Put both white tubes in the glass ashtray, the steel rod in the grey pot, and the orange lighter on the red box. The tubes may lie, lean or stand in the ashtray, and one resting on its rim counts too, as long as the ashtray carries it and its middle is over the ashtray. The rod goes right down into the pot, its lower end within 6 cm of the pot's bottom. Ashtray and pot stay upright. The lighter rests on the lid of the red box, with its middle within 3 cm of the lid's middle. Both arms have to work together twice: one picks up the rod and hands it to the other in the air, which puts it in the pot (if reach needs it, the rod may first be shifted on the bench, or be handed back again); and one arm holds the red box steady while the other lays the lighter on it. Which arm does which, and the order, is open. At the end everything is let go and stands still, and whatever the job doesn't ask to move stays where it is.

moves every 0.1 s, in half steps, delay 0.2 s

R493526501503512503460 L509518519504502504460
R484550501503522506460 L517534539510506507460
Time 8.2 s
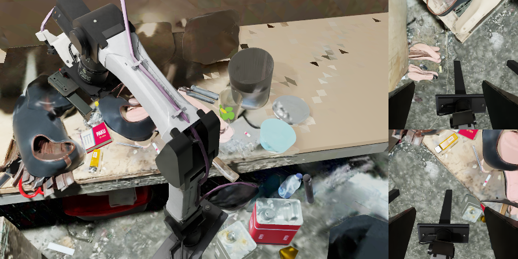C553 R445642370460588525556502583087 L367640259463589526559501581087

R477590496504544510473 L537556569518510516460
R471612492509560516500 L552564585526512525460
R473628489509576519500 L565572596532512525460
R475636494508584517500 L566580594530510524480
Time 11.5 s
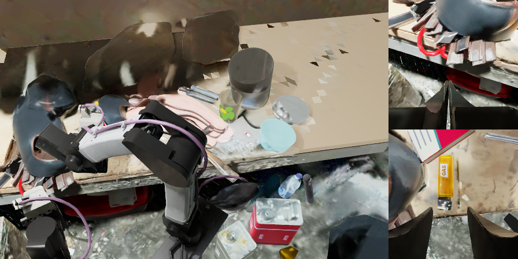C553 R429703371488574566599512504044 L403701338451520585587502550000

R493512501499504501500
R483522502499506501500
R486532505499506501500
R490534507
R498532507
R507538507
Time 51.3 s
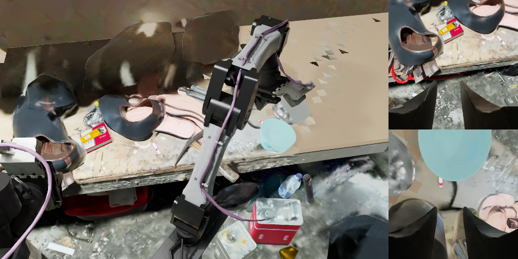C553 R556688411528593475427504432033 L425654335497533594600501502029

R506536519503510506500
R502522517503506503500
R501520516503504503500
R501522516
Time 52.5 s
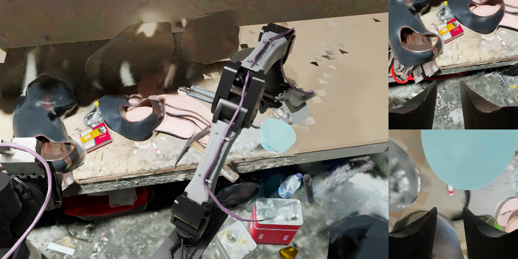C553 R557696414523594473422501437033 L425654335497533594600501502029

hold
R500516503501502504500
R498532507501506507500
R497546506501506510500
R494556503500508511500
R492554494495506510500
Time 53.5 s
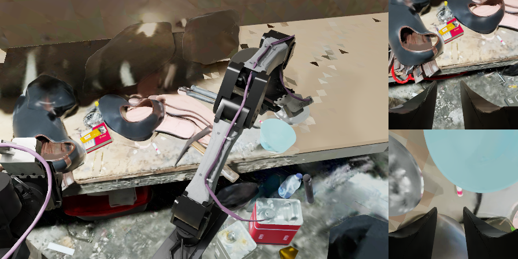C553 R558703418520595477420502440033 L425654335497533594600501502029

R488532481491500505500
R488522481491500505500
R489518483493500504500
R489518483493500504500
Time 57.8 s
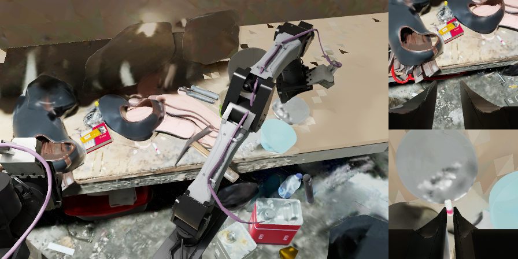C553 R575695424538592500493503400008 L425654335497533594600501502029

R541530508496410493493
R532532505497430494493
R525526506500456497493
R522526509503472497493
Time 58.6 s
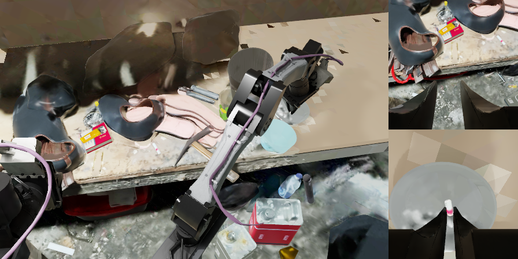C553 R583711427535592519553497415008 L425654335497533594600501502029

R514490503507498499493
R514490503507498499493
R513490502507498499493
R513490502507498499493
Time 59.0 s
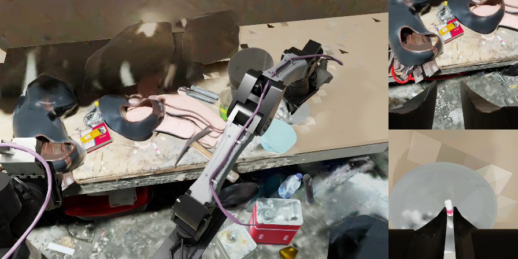C553 R583711427535592519554497416008 L425654335497533594600501502029

R510492499
R510492499
R510492499
R510490499504500502514
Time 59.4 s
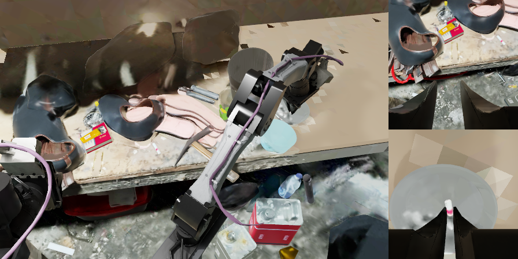C553 R584711428536591520554498416008 L425654335497533594600501502029

R510490499503500500513
R510490499504500499511
R507490502
R506492503
R504492502
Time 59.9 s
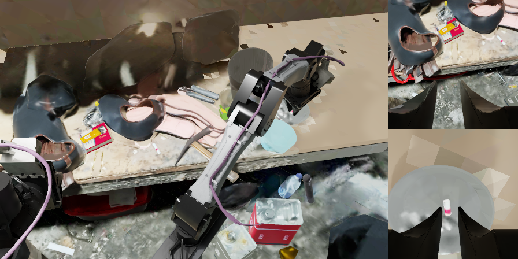C553 R584711427536591520554498416019 L425654335497533594600501502029

R499466499
R492442494
R464420476503486500517
R442396464506474497517
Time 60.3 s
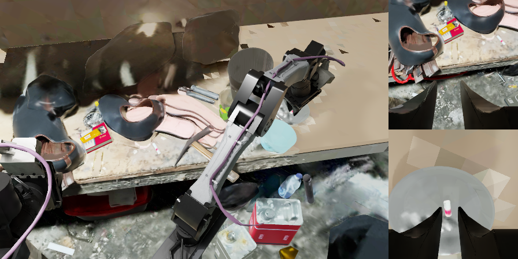C553 R584711427535591521554498416020 L425654335497533594600501502029

R417374452509458495510
R408360449513450491500
R390370447512442492500
R379388449510438493500
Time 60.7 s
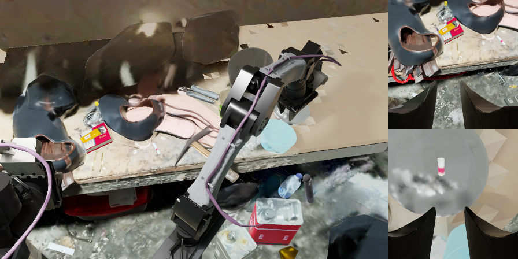C553 R573700415529593522565498424036 L425654335497533594600501503029

R370410452509436495500
R366424450507436496500
R359440451506436497500
R354452453506436497500
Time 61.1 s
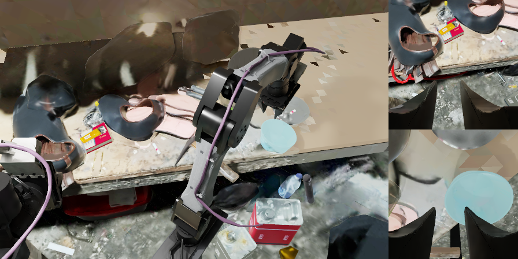C553 R553688405521592532585499447036 L425654335497533594600501503029

R350466457506438497500
R350474457506440500500
R350486460506440500500
R351496461506442500500
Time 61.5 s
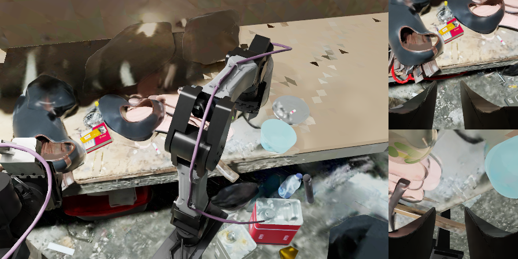C553 R532684398511592537597499474036 L425654335497533594600501503029

R351510467503442500500
R352520474504444502500
R359534484506446500500
R362542487504448502500
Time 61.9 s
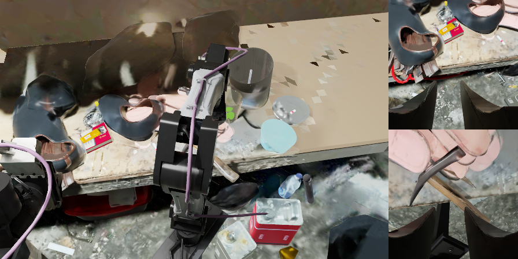C553 R506687392498593537600500507036 L425654335497533594600501503029

R367548487504452502500
R373550490503454503500
R400546490499466501500
R425538490497476500500
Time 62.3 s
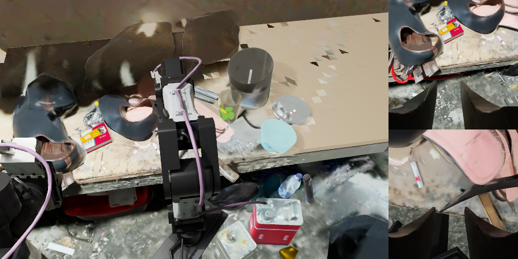C553 R480697390484592537590499543036 L425654335497533594600501503029

R458516496499488501500
R479502498
R490496501
R491494503
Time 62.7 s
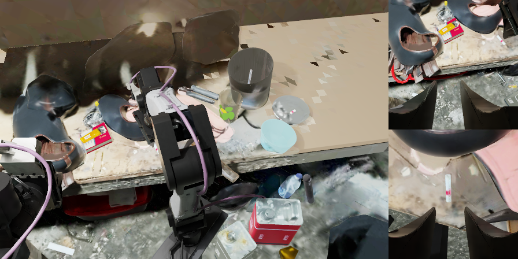C553 R472702389480592532585500552036 L425654335497533594600501503029

R491494503
R491494503
R493494501
R494494503
R497494503
R498494504
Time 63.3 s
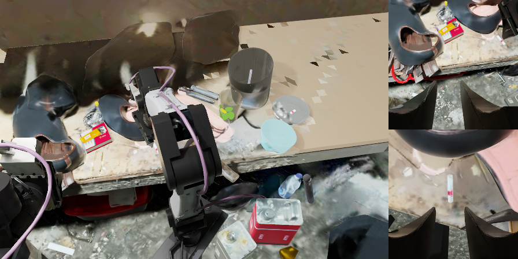C553 R471702388480593532585500552036 L425654335497533594600501503029

R498496504
R498496504
R498496504
R499496501
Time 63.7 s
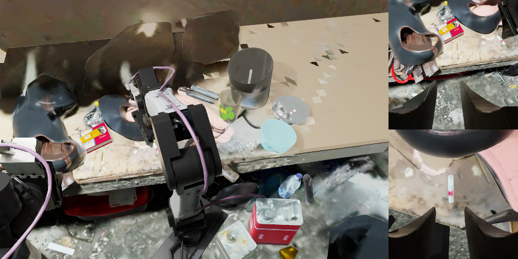C553 R471702388480592533585500552036 L425654335497533594600501503029

R499496501
R499496501
R500496503
R500496503
R500496503
R499496501
R500496503
R500496503
R499496501
R500496503
R500496503
R494512511
R489528521
R491542517
R497556500493498496500
R502558490492498497500
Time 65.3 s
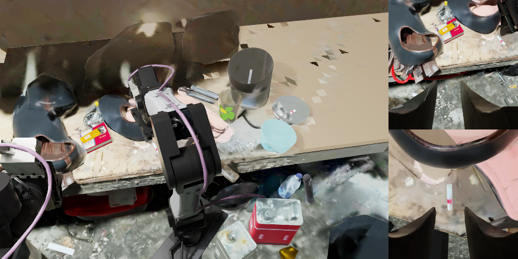C553 R469703393478590537585499552036 L425654335497533594600501503029

R508566479490500495500
R511562471486500494500
R511550468486500494500
R511538473487500495500
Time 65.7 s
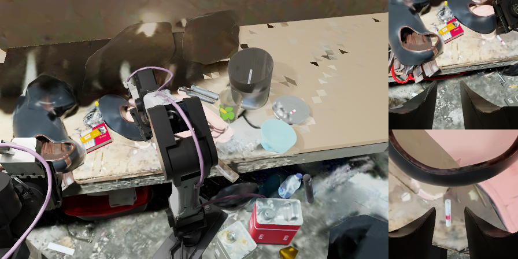C553 R468706395477589539585499553036 L425654335497533594600501503029

R509534475487500495500
R509534475487500495500
R509534475487500495500
R509528478490500495500
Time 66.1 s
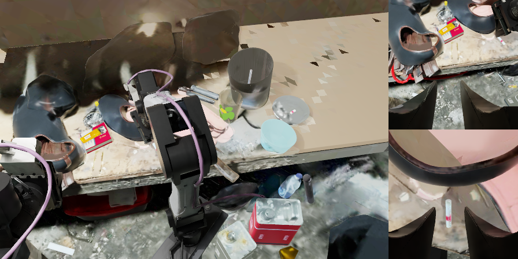C553 R468708394478590538585499553036 L425654335497533594600501503029

R506516486494500497500
R503506494
hold
hold
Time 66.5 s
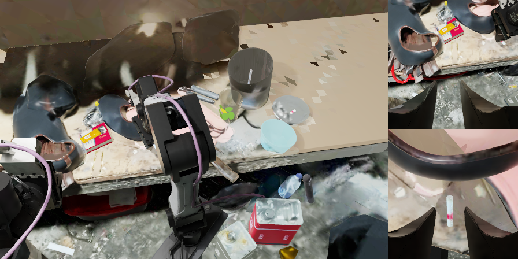C553 R469711391479592534585500553036 L425654335497533594600501503029

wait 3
R500500500500500500463
R500500500500500500463
R500500500500500500483
R500500500500500500494
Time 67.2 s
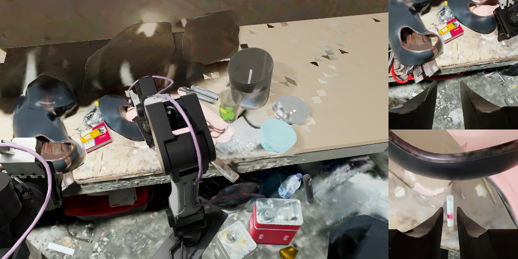C553 R469712391479592533585500553007 L425654335497533594600501503029

R500500500500500500494
R500500500500500500494
R500474500
R501448499
R538424508503506500494
R573404528513514505494
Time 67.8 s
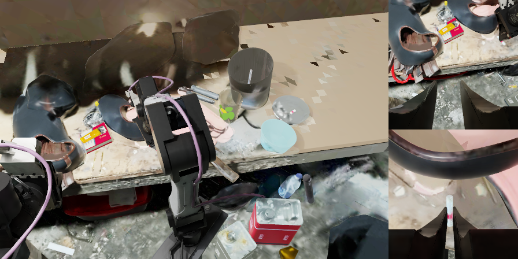C553 R471712388481594529585501553007 L425654335497533594600501503029

R606392546520518506494
R622394542520518506494
R627406542518514505494
R630412542517512503494
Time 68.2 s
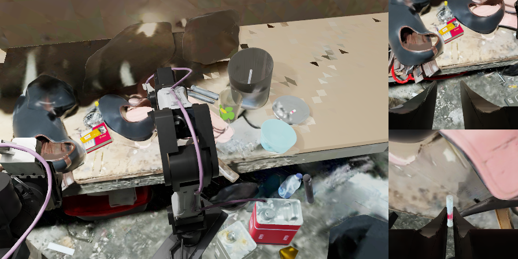C553 R484703389485594529591501542007 L425654335497533594600501503029

R634422550518512502494
R635432554517510501494
R638454557513510502494
R640464558510510502494
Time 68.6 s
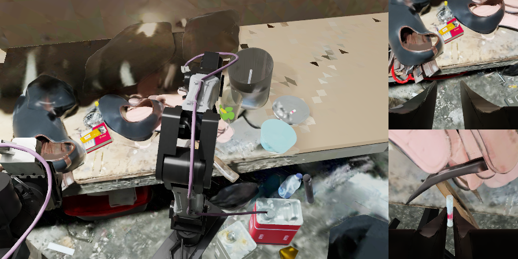C553 R510691394490593536596501526007 L425654335497533594600501503029

R641468563510512502494
R639470564511512500494
R642470564511514500494
R644470563511516500494
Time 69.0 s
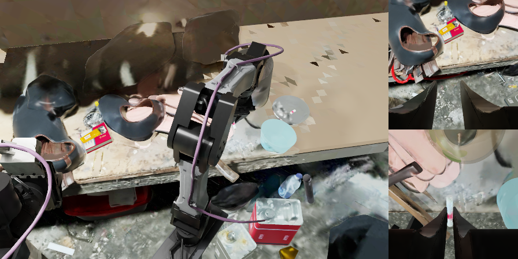C553 R534690403493592538599501515007 L425654335497533594600501503029

R645474564510518499494
R644480566510518499494
R635500574510520499494
R628518581510522499494
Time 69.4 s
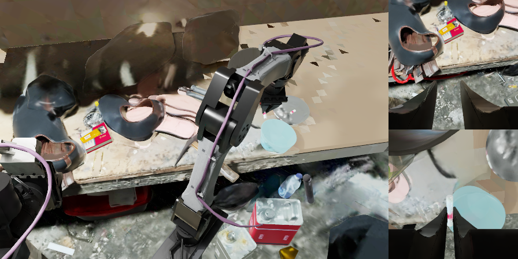C553 R558689413498592539600501503007 L425654335497533594600501503029

R592546581508522500494
R563566578507524502494
R541562558506520500494
R528548545504514499494
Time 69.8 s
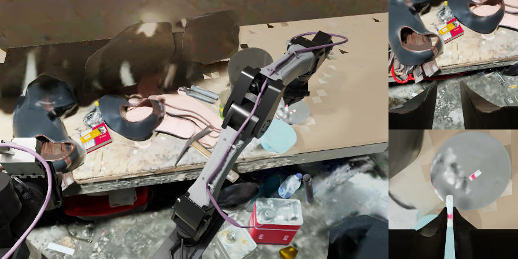C553 R574697424502591541600501494007 L425654335497533594600501503029

R516534534506508497494
R514526533507506496494
R512512522506504497494
R505508509
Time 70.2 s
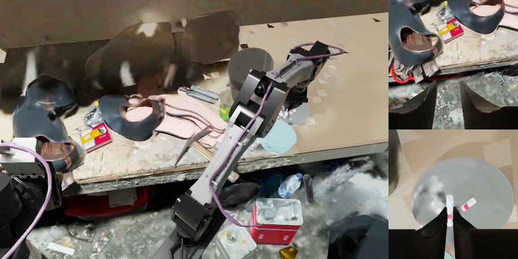C553 R578709430505591542599501487007 L425654335497533594600501503029

R505504506
R505500506
R505498506
R505500506
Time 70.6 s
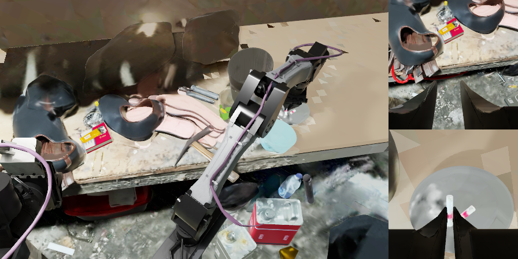C553 R578710431505591542599501487007 L425654335497533594600501503029

R504500504
R504498504
R504496504
R504496504
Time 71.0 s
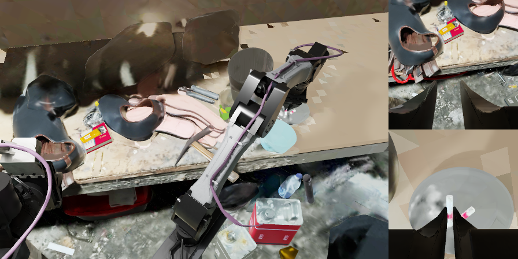C553 R578710431505591542599501486007 L425654335497533594600501503029

R504496504
R503496503
R501498501
hold
hold
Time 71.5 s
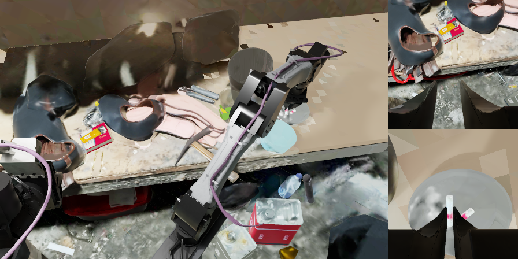C553 R578710431505590542599501486007 L425654335497533594600501503029

R500498500500500500514
R500498500500500500514
R500498500500500500511
hold
